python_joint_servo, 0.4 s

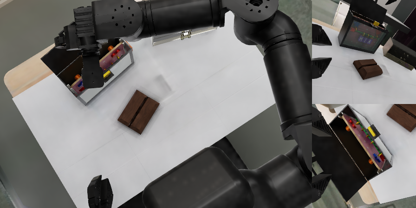R joints -87 -24 94 -86 17 2 76, 545 9 272, 29 5 -95, 40 90 17, 77. L joints -39 84 -122 -135 -8 20 48, 203 176 131, 78 -44 -45, -60 -30 -74, 25. Camera 145 22 1338, 14 -9 -99, -54 -84 0
right.servo_j([-1.516, -0.417, 1.636, -1.504, 0.298, 0.041, 1.322])
right.gripper.move(0.077)
left.servo_j([-0.677, 1.470, -2.132, -2.359, -0.144, 0.345, 0.841])
left.gripper.move(0.025)

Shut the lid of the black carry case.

right.servo_j([-1.595, -0.402, 1.699, -1.471, 0.431, -0.205, 1.243])
right.gripper.move(0.078)
